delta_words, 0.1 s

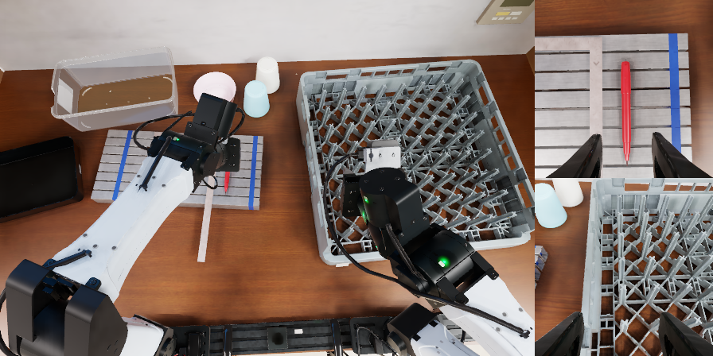R 173 555 229, -4 60 80, 100 -1 5, 47. L -101 633 309, 2 89 46, 100 0 -5, 32. Camera 795, 0 93 37, 100 0 0

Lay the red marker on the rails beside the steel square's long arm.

done
